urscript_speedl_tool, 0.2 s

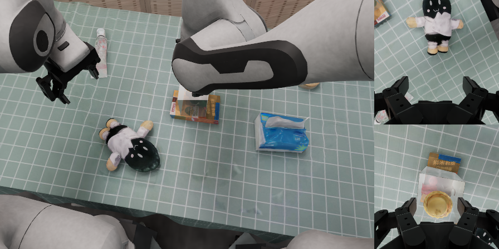R 21 675 411, -5 100 0, 9 0 -100, 65. L -260 620 359, 4 100 -7, -64 -3 -77, 85. Camera 827, 0 92 39, 100 0 0

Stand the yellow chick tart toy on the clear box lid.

speedl(in_tool([-0.006, 0.001, -0.097, 0.00, 0.00, 0.00]), a=5) # right
rq_move(53) # right
speedl(in_tool([0.000, 0.000, 0.000, 0.00, 0.00, 0.00]), a=5) # left
rq_move(0) # left
